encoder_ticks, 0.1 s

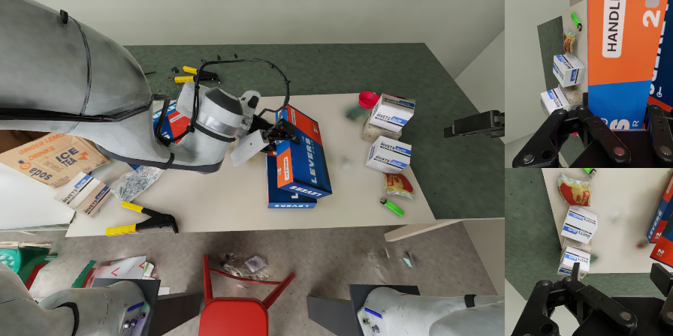R joints 10 -65 -17 -161 -17 124 3, 346 -434 374, 45 -1 -89, -1 100 -1, 88. L joints -36 16 -3 -123 -91 142 36, 446 -108 186, 1 -82 -57, 1 57 -82, 57. Camera 71 0 702, 50 1 -87, 2 -100 -1
2161,1311,1858,218,1849,3456,2088,88,1637,2227,2012,652,1014,3662,2459,57

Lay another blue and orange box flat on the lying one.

2161,1311,1858,218,1849,3456,2088,88,1637,2227,2012,648,1016,3663,2457,17
